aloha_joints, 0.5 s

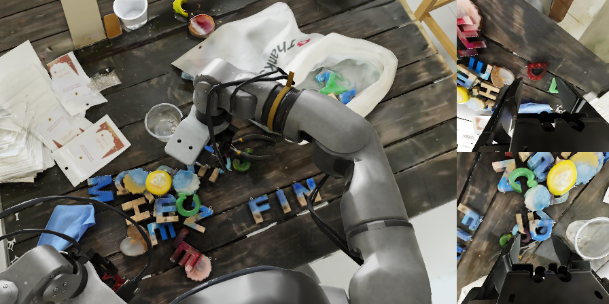R joints -78 -29 74 37 9 -4 79, 307 -37 48, -16 19 -97, 80 60 -2, 50. L joints -91 99 -110 -37 7 -16 -63, 147 193 60, -10 -5 -99, -51 86 1, 51. Camera 84 4 701, 30 -11 -95, -34 -94 0
[-1.596, 1.722, -1.921, -0.646, 0.123, -0.273, -1.101, 0.63, -1.368, -0.500, 1.288, 0.645, 0.158, -0.066, 1.374, 0.62]

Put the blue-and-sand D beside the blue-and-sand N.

[-1.596, 1.722, -1.921, -0.646, 0.123, -0.273, -1.101, 0.63, -1.369, -0.398, 1.308, 0.799, 0.136, -0.180, 1.348, 0.61]
